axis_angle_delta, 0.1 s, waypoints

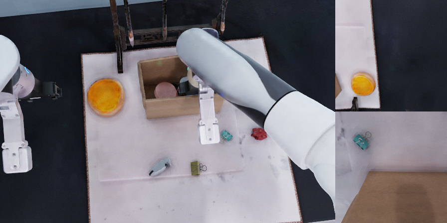R 556 -38 70, 11 0 -99, -7 100 -1, 50. L 513 297 198, 22 0 -97, -5 100 -1, 44. Camera 170 48 999, 35 -1 -94, -4 -100 0

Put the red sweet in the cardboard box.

right position: -0.1 -0.2 6.9; rotation: 0.00 -0.41 0.91 0.6; gripper: 5.0
left position: 0.0 0.0 0.0; gripper: 4.4
